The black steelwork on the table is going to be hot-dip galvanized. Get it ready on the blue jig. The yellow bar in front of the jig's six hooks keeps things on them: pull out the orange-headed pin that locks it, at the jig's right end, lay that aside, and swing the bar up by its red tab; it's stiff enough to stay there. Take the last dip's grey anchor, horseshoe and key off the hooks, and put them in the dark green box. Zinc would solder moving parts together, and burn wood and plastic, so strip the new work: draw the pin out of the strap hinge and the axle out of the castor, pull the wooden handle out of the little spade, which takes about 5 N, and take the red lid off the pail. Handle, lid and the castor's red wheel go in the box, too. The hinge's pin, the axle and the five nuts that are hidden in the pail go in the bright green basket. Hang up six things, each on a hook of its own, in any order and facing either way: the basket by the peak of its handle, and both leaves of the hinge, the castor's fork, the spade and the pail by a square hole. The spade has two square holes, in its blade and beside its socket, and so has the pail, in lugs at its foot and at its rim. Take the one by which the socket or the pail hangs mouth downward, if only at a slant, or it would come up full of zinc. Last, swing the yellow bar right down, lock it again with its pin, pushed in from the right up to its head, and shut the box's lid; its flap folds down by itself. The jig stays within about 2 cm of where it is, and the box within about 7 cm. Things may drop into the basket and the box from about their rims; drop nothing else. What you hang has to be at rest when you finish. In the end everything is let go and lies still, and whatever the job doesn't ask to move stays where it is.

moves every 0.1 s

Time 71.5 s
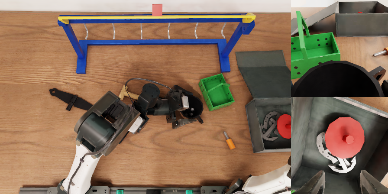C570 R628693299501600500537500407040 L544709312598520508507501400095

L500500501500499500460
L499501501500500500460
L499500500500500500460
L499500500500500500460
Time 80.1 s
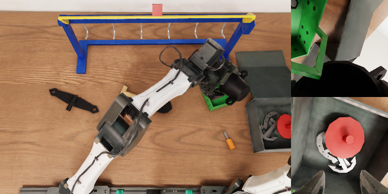C570 R628693299501600500537500407041 L574693329580560502546436562086

L496534487477505494490
L496537487478505496490
L495542486479505499490
L496544485483505502490
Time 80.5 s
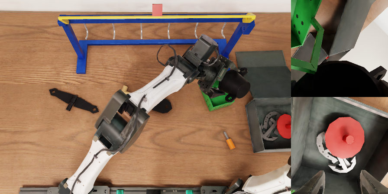C570 R628693299501600500537500407041 L574691330585552495541439568086

L498543485486504503490
L498540486489504503490
L498540487490503504490
L497541487490503504490
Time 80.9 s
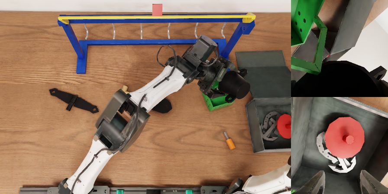C570 R628693299501600500537500407041 L574692329586551493541441569086

L498540488490503504490
L498539488491503504490
L498539488491504504490
L497539488491504504490
L497539488491504504490
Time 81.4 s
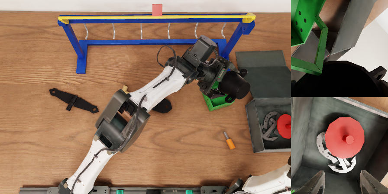C570 R628693299501600500537500407041 L574692329586551492541441570086

L498539489491503504490
L497539489491503504490
L497539489491503504490
L497539489491503505490
L497539489491503505490
L497539489491503504490
L498539489491503504490
L497539489491503504490
L497539489491503505490
L497539489491503505490
L497539489491503504490
L498539489492503504490
L497539489491503504490
L497539489491503505490
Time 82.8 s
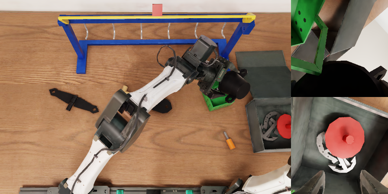C570 R628693299501600500537500407041 L574692329586551492541441570086

L497539489491503505490
L500536486494503507490
L502533482497504509490
L506524480506503514490
L510511479516502517490
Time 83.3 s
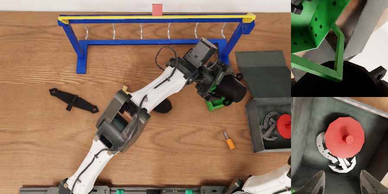C570 R628693299501600500537500407041 L572696327582557492545446572086

L514494478526503519490
L513478481534505518490
L496468491541508515490
L480469499544512513490
